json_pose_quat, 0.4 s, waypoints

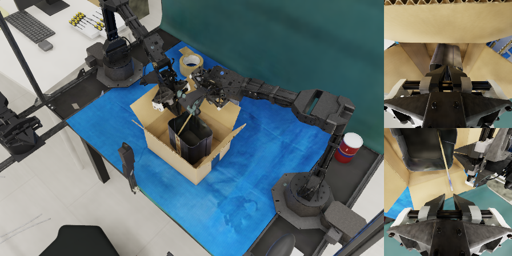R 11 -25 234, 29 39 -87, 3 91 42, 19. L -65 50 143, -4 -33 -94, 100 2 -5, 0. Camera -617 -523 1074, 46 41 -79, 67 -74 0
{"right": {"position": [0.011, -0.025, 0.234], "rotation": [0.141, 0.044, 0.967, 0.210], "gripper": 0.019}, "left": {"position": [-0.065, 0.050, 0.143], "rotation": [0.100, 0.688, 0.706, -0.135], "gripper": 0.000}}

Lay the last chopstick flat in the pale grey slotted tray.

{"right": {"position": [-0.016, -0.016, 0.198], "rotation": [0.210, -0.109, 0.945, 0.224], "gripper": 0.020}, "left": {"position": [-0.064, 0.052, 0.137], "rotation": [0.092, 0.688, 0.708, -0.127]}}
